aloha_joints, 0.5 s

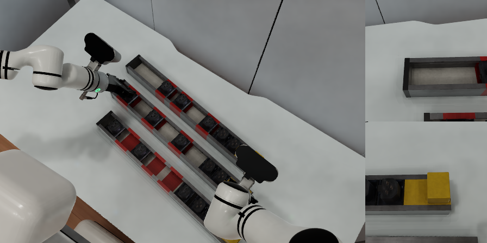R joints 73 74 -3 95 49 -42 -74, 390 -221 83, 35 -5 -94, -13 -99 0, 49. L joints -39 -78 142 87 -40 -47 -59, 453 229 91, 50 -7 -86, -14 -99 0, 51. Camera 135 -207 990, 33 24 -91, 58 -81 0
[-0.680, -1.361, 2.480, 1.521, -0.694, -0.822, -1.022, 0.80, 1.265, 1.287, -0.056, 1.655, 0.851, -0.734, -1.288, 0.77]

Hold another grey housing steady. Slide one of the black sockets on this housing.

[-0.667, -1.427, 2.502, 1.435, -0.665, -0.774, -1.008, 0.47, 1.243, 1.328, -0.062, 1.605, 0.843, -0.723, -1.289, 0.31]
